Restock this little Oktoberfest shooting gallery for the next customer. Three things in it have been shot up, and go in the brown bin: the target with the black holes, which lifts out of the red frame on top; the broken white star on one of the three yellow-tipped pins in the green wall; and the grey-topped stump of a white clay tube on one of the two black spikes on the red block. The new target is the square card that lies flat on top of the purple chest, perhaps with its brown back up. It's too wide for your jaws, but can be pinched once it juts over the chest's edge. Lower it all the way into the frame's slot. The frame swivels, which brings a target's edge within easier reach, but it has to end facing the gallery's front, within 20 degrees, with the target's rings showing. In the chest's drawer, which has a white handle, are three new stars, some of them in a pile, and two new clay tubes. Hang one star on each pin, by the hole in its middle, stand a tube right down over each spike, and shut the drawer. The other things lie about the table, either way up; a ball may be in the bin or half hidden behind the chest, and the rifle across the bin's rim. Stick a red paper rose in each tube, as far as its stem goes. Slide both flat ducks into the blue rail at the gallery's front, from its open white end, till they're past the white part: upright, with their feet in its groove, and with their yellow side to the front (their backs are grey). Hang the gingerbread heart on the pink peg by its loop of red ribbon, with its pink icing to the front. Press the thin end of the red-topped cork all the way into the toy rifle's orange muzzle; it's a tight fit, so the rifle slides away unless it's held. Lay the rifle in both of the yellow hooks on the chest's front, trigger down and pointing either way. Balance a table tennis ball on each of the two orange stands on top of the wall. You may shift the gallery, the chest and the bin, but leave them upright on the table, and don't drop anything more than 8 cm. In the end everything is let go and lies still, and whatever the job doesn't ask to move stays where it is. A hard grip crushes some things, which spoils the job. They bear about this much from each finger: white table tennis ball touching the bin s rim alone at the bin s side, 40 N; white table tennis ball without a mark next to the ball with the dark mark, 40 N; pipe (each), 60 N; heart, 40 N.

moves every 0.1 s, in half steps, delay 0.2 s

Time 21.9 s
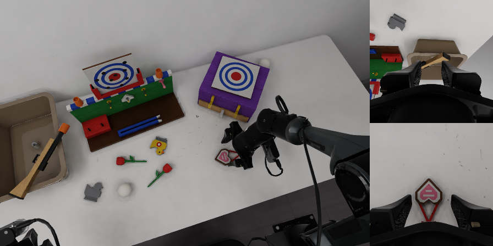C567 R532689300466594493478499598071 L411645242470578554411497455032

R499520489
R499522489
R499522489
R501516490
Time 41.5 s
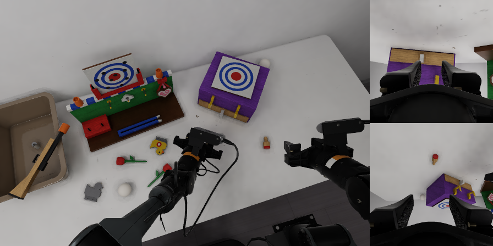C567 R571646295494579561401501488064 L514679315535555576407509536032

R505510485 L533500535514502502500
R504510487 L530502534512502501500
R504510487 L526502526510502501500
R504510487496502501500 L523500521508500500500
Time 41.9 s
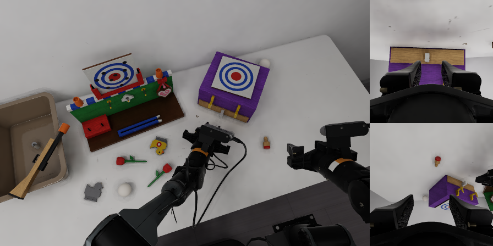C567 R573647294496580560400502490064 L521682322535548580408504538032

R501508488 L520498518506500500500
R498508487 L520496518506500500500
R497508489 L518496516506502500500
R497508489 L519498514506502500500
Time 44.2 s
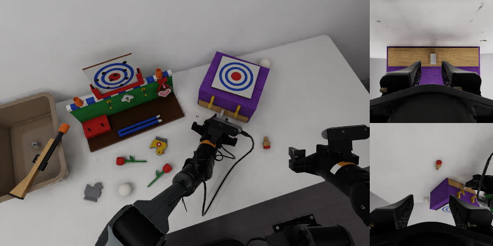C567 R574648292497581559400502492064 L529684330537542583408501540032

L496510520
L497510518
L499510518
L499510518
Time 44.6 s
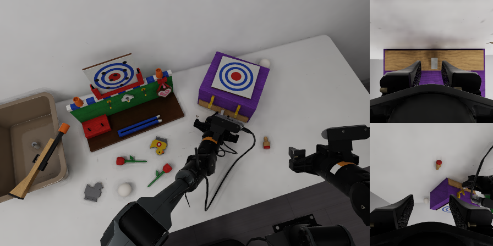C567 R574648292497581559400502492064 L530686333536542583408500540032

L499510518
L495508515
L493506510
L492504506
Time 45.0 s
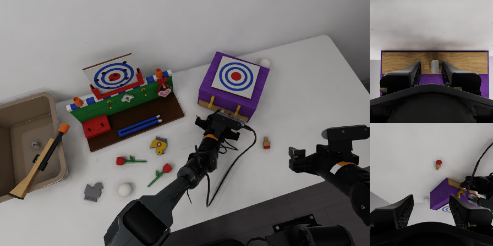C567 R574648292497581559400502492064 L532687336536542583408500540032

L493502504
L493502504
L493502504
L493500504
L495500503
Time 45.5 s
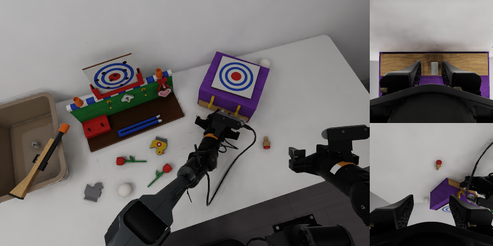C567 R574648292497581559400502492064 L531688336536543583408500540032

hold
hold
L500498500500500500491
L500498500500500500491
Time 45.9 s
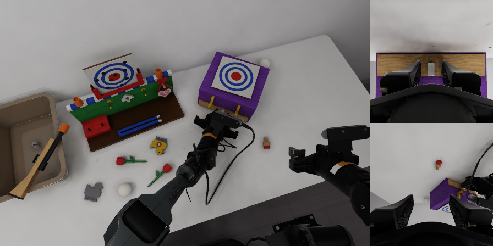C567 R574648292497581559400502492064 L530688337536543583408500540032

L500498500500500500482
L500498500502500501484
L500498500502500501488
L500498500500500500491
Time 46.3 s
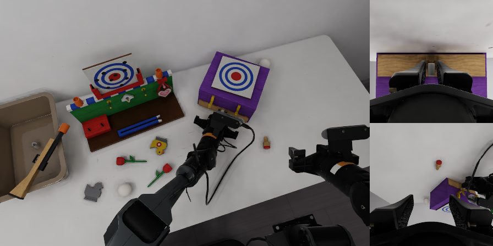C567 R574648292497581559400502492064 L531688337536543583408500540014

L500500500501500498495
L500498500500500500495
L500500500501500498495
hold
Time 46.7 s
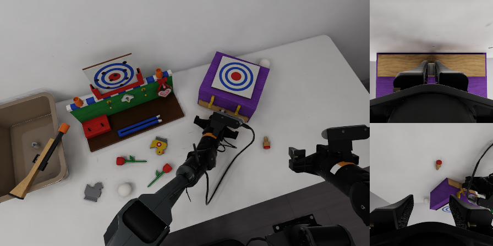C567 R574648292497581559400502492064 L531688337536543583408500540010

hold
hold
hold
L495500482
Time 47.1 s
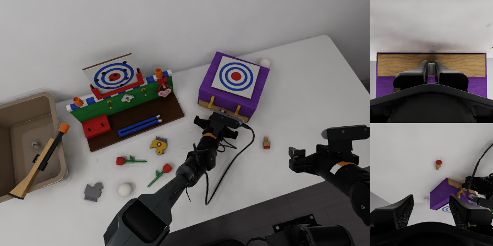C567 R574648292497581559400502492064 L531688337536543583408501540010

L490500464
L478502439
L472502425
L479502446
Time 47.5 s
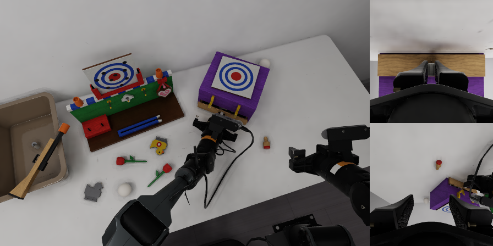C567 R574648292497581559400502492064 L530688335536543583408501540010

L477502443
L476502439
L477502445
L479502452
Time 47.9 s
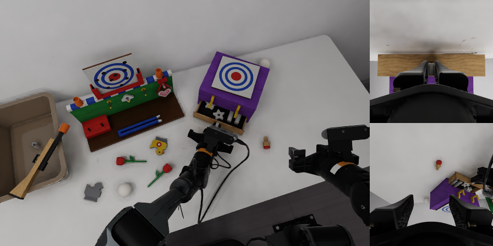C567 R574648292497581559400502492064 L525688325536543583408500539010

L481502457
L483502459
L483502466
L487502475
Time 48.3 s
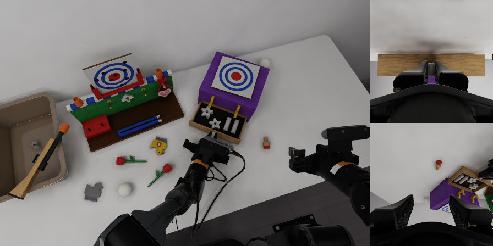C567 R574648292497581559400502492064 L522688317536543583408500539010

L489502480
L491502481
L489502480
L489502480
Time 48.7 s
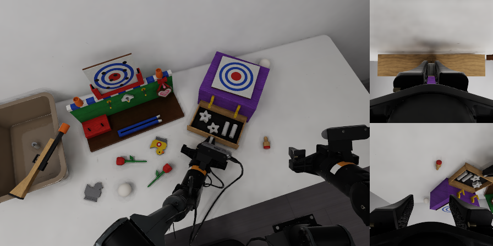C567 R574648292497581559400502492064 L520688312536543583408500539010

L489502480
L491502483
L493502489
L496500493
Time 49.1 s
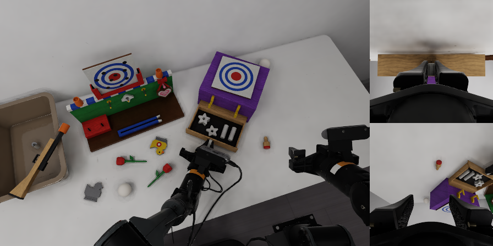C567 R574648292497581559400502492064 L519688310536543583408500539010

L495500494
L495502494
L497502495
L497500497
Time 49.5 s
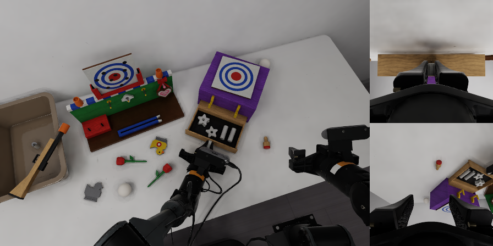C567 R574648292497581559400502492064 L519688309536542583408500539010

hold
L498500499499500502521
L500500500499500502521
L500500500499500502514
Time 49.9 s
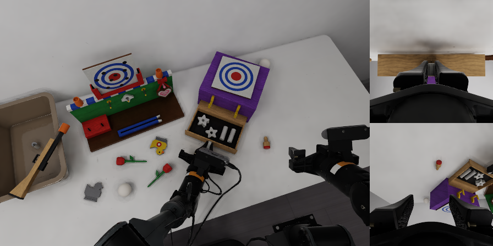C567 R574648292497581559400502492064 L518688308536542583408500539013

hold
hold
hold
hold
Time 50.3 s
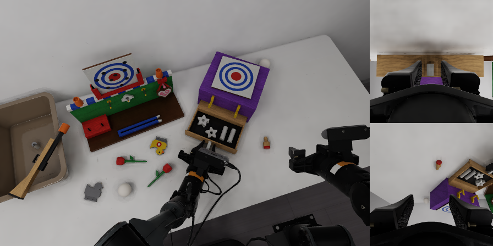C567 R574648292497581559400502492064 L518688308535543583408501539030

hold
hold
hold
hold
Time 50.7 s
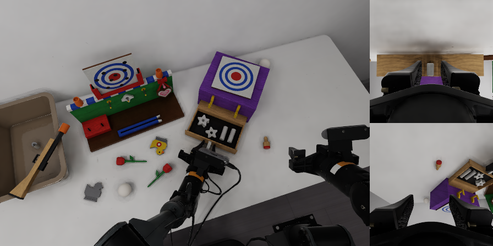C567 R574648292497581559400502492064 L518688308535543583408500539030

hold
hold
L499474496501500498528
L497448489501500498528
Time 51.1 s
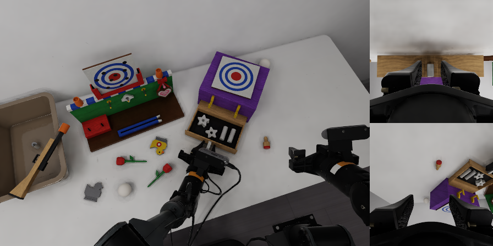C567 R574648292497581559400502492064 L518688308535543583408500539030

L471444500501490498515
L444454513501478498500
L434474520498474499500
L421488527498470499500
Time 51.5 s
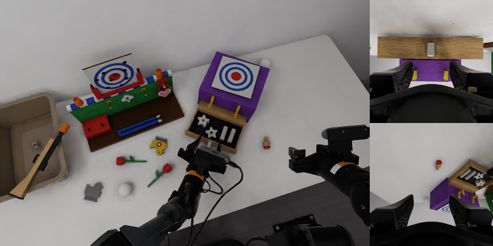C567 R574648292497581559400502492064 L517680308534541585407502537057

L413496535500468500500
L410498538502466501500
L407494539506466502500
L407490539508466502500
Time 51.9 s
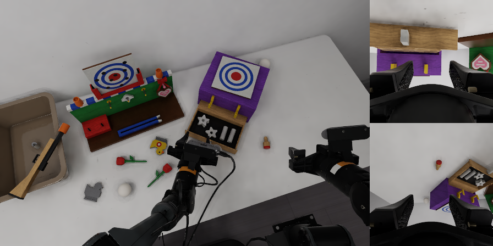C567 R574648292497581559400502492064 L507676312522541589403503522057

L405488541510466503500
L431492530507476504500
L433490530507476504500
L428488533510474503500
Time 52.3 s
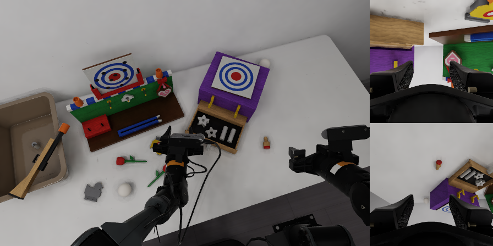C567 R574648292497581559400502492064 L493675318505539592400502505057

L414484537512468503500
L431490530510476503500
L428492525508476502500
L424492523507474504500
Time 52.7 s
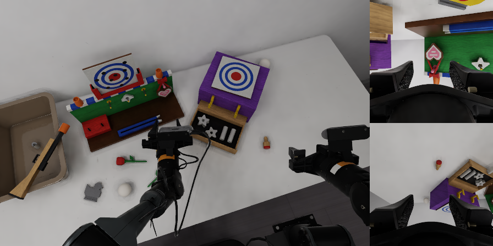C567 R574648292497581559400502492064 L483672322492534594400501491057

L418490524509470505500
L434492518507476504500
L440496511505478504500
L448498507503482503500
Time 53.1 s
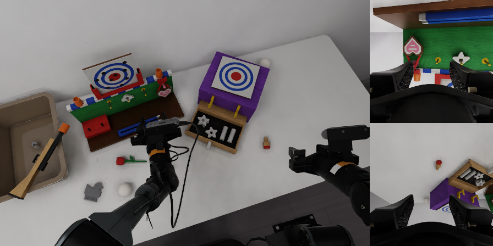C567 R574648292497581559400502492064 L472669326480530593402501478057

L450500506503482503500
L455500505503484503500
L461500505503486503500
L467502505503488503500
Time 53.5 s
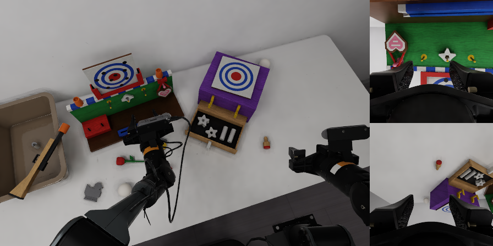C567 R574648292497581559400502492064 L466668327471529591405501470057

L469502505503490503500
L470504504501490502500
L470504504501490502500
L472504504501490502500
